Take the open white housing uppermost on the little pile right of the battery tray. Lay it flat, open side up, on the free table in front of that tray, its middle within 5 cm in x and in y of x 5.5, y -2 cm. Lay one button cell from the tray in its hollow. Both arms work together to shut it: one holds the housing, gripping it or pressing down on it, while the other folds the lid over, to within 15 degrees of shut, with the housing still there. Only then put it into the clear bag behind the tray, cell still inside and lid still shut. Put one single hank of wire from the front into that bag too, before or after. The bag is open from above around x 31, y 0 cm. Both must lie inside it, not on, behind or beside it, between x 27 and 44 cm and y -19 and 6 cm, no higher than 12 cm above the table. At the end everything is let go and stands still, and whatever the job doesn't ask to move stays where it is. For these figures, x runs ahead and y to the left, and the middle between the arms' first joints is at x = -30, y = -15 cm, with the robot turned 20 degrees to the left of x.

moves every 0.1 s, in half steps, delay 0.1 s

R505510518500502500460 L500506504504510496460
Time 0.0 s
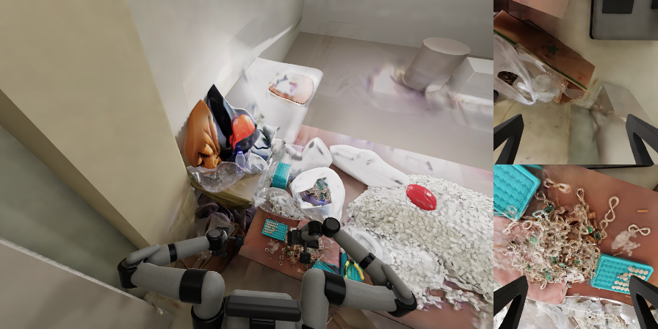C550 R568765345503600501401502510089e622704282 L474775347499600499494499400089e416687297

R510522535500504500460 L500516506509518491460
R519544571500506500460 L495530512519534485460
R521558595500508502474e464564563 L495544510521546481460
R522566609500512504490e455554575 L489550509523550478462e494484470
R518554615502510506500 L487550513525550478477e499490484
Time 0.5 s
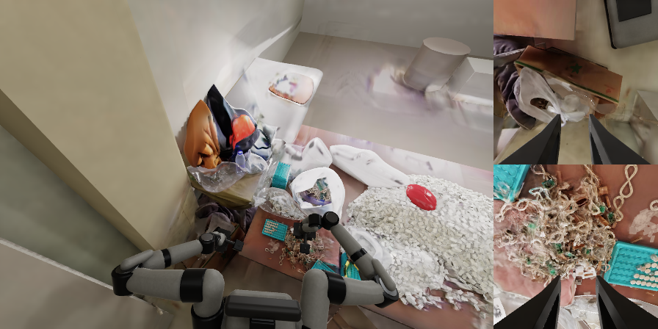C550 R574779362503600498402503518028e615716292 L478782350518598512460518410004e414687293

R516552615504510506500 L491544519524552476500
R509562604502508506500 L496536528528552476500
R499566566500504504500e444526560 L497546514524552476500
R486566533e460518537 L505550508522554474500
R489544513 L509548513524554474500
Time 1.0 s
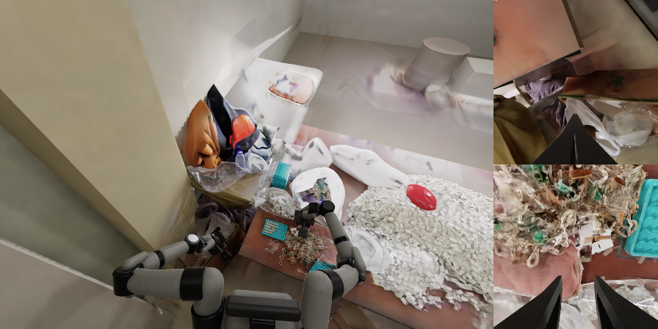C550 R579795383502600500403502524028e603726307 L477791355546587518431548446000e415692295

R494528506 L509548513524554474500
R496516498 L511544509522552474500
R496508498 L511542507520548475500
L510532503513532483500
L508522499505520490500
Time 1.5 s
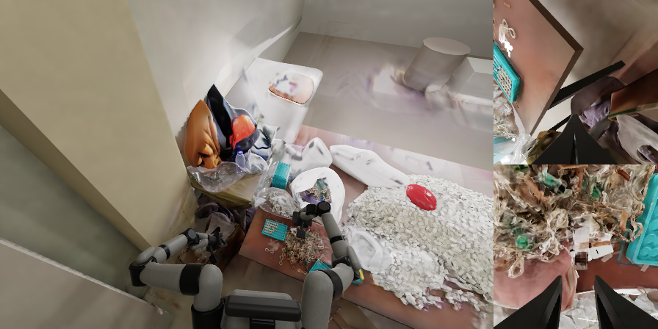C550 R578798383502600500403502524028e600728309 L478801359568573510428569490000e417705303

L506510498502510494500
L500504504e498516496
L498504498e495512492
L499506492
L491508491
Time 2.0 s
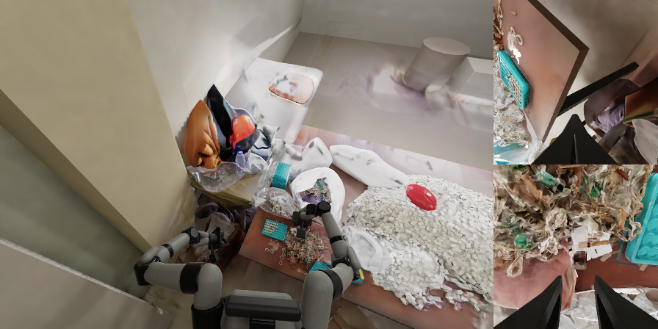C550 R578798383501600500403501524028e600728309 L481801360571570508430572494000e418710304

L492506495
L494504496
L498504496
hold
hold
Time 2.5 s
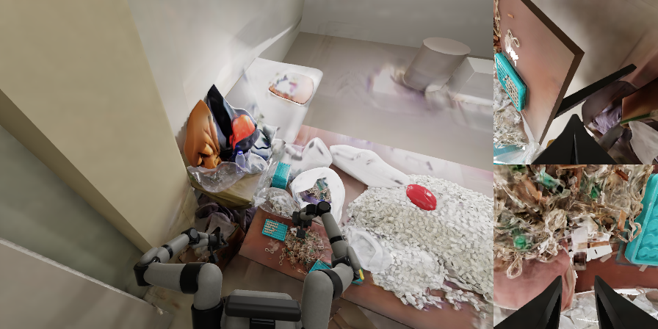C550 R578798383501600500403501524028e599728309 L480802359571570507430571493000e418710304

hold
hold
R500512500
R498524500
R496536498
R494542496
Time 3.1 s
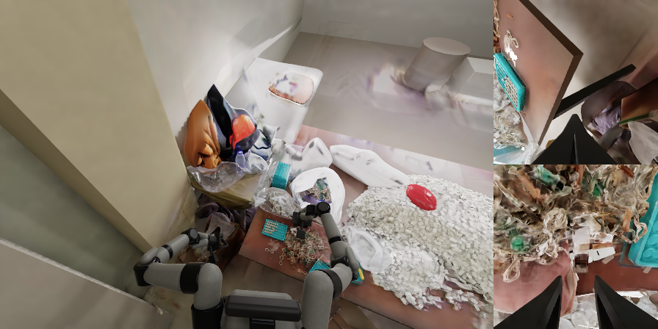C550 R578802384501600500403501524028e598730309 L480802359571570507430571493000e418710304

R496532498
R496520498
R498506500
hold
R498500502500500500483
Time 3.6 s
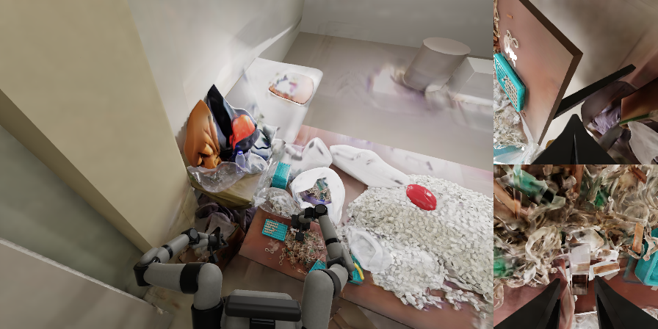C550 R578807383501600500403501524028e596733309 L480802359571570507430571493000e418710304

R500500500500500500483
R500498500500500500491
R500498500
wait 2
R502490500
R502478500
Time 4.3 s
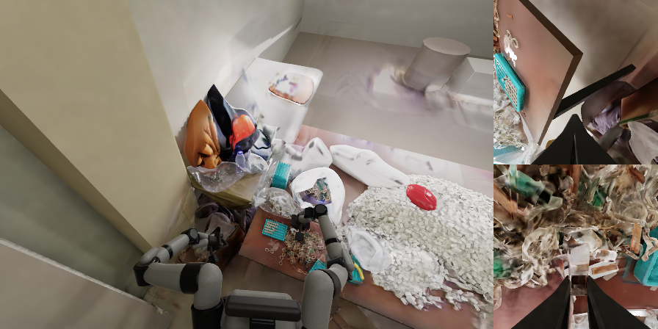C550 R577807383499600500403499524013e596732309 L480802359571570507430571493000e418710304

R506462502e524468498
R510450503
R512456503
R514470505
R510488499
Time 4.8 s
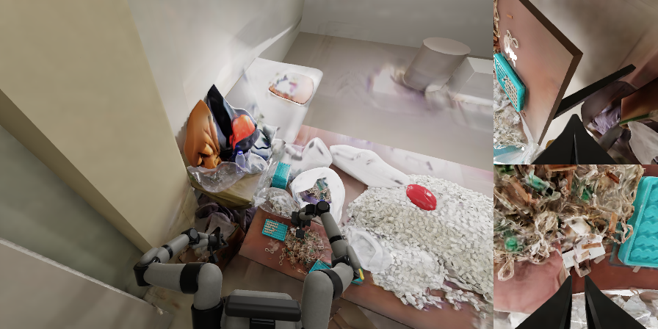C550 R577797384499600500403499524010e600727309 L480802359571570507430571493000e418710304

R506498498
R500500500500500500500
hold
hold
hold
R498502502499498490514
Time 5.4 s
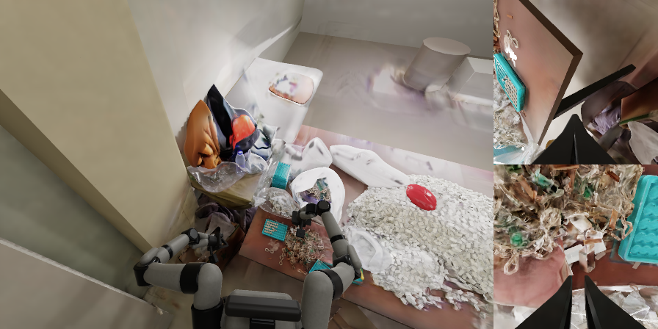C550 R577797384499600500403499523010e600726310 L480802359571570507430571493000e418710304

R494504502499498482514
R484506507500494466509
R477504514499492456500
R471504516499492452500e461476541
R471502518501492450500e453472545
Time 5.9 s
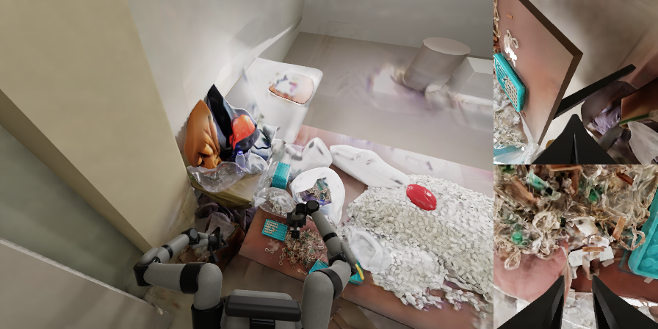C550 R574800384529596498406529518024e594726313 L480802359571570507430571493000e418710304

R481498519500492448500
R479498521501492450500
R481506513500494464500
R486512507501496480500e458482525
R502508506501498490500e477474518
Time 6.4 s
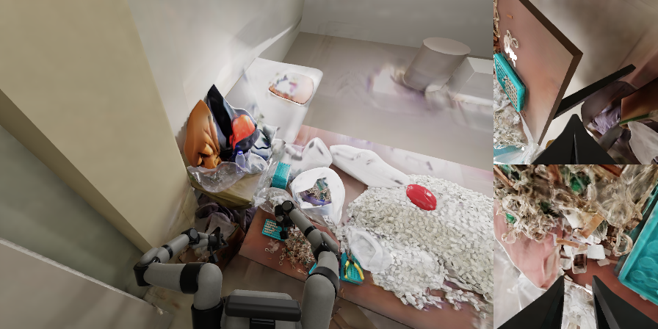C550 R570803386561579500422561512024e583723321 L480802359571570507430571493000e418710304

R511500511
R505496512
R494500504
R494500502
R496500502
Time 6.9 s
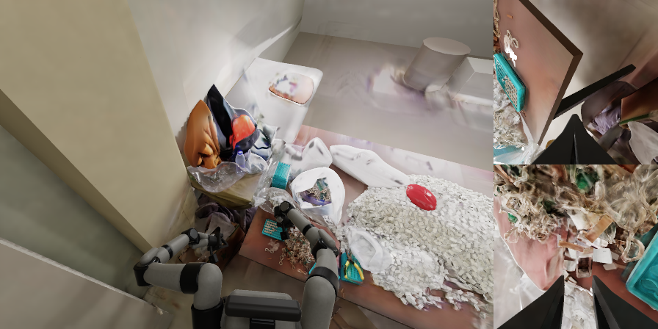C550 R572803387563577501423563512024e581720323 L480802359571570507430571493000e418710304

R496500502
R496500502
R496500502
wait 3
R502506504
R506514506
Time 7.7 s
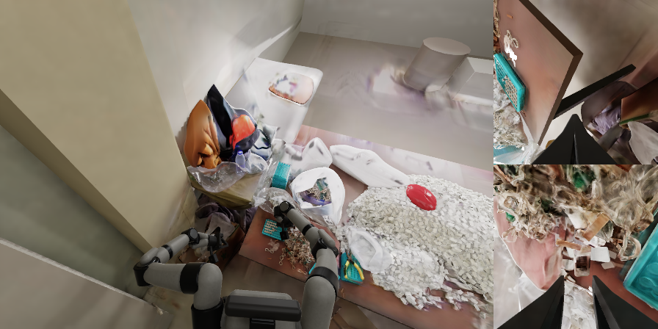C550 R572803387563578501423562513024e580720323 L480802359571570507430571493000e418710304

R512522503
R514528497498496500500e483486509
R512524495e483480511
R510506501
R501494510
